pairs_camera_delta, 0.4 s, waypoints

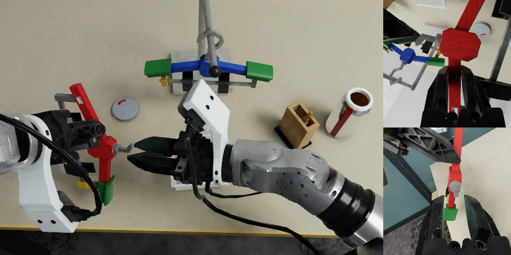R -72 34 531, -96 -10 26, 26 -60 76, 23. L -133 4 528, 39 -10 92, -90 15 40, 14. Camera 670, 0 -46 -89

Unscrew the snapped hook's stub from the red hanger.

R: position x=-12 y=-2 z=+5 rotation rx=+0.2 ry=+0.5 rz=+0.2 grip=-1 | L: position x=+0 y=+0 z=+0 rotation rx=+0.1 ry=+0.0 rz=+0.0 grip=-14
